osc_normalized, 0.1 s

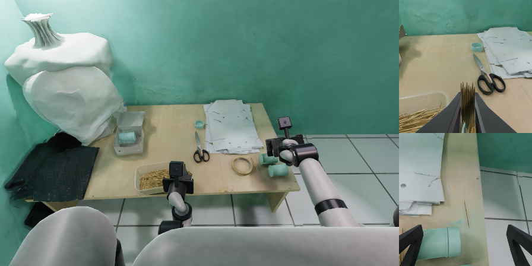R 594 -271 121, 75 -12 -65, 2 -98 20, 89. L 476 125 122, 98 -8 -17, -8 -100 1, 14. Base. Camera 64 62 733, 69 0 -72, 0 -100 0

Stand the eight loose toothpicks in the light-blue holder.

[0.000, 0.000, 0.000, 0.000, 0.000, 0.000, -0.98, -0.025, -0.014, -0.054, -0.002, 0.010, -0.009, 0.73, 0.000, 0.000, 0.000]
